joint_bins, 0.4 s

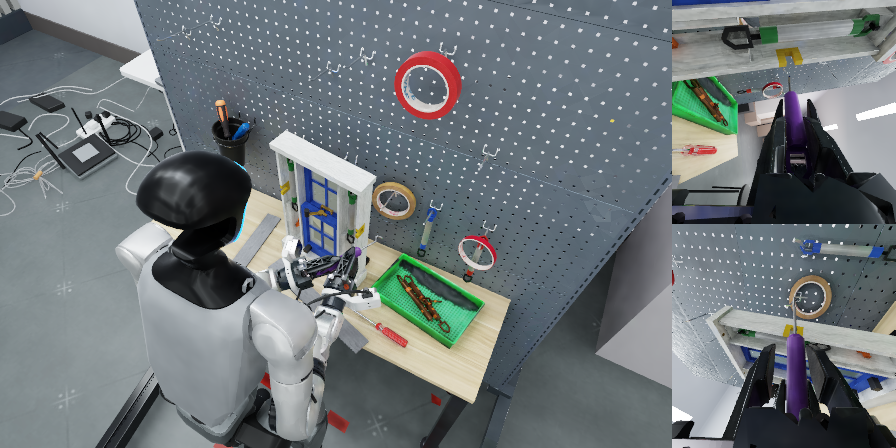R joints 2 -12 20 -15 91 -14 19, 281 -105 224, 97 16 19, 21 -7 -98, 34. L joints -18 12 -43 0 -91 -4 -17, 255 -80 210, 70 -70 18, -20 5 98, 19. Camera -223 -360 1014, 55 32 -77, 51 -86 0

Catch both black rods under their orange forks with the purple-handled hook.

139 126 129 124 127 128 135 107 127 128 129 129 127 129 127 0
